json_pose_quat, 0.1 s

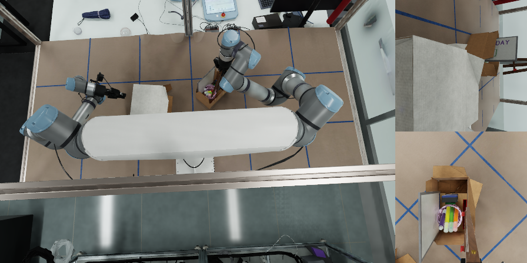R 421 -187 431, -4 4 -100, -73 -68 0, 14. L 389 431 252, -11 -88 -47, -6 -46 89, 37. Camera -189 -24 1645, 22 0 -98, -6 -100 -1
{"right": {"position": [0.421, -0.187, 0.431], "rotation": [0.011, -0.917, 0.398, 0.026], "gripper": 0.014}, "left": {"position": [0.389, 0.431, 0.252], "rotation": [0.516, 0.854, -0.056, -0.031], "gripper": 0.037}}

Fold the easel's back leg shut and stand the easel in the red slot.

{"right": {"position": [0.421, -0.186, 0.384], "rotation": [0.003, -0.919, 0.394, 0.005], "gripper": 0.000}, "left": {"rotation": [0.516, 0.854, -0.055, -0.031], "gripper": 0.036}}
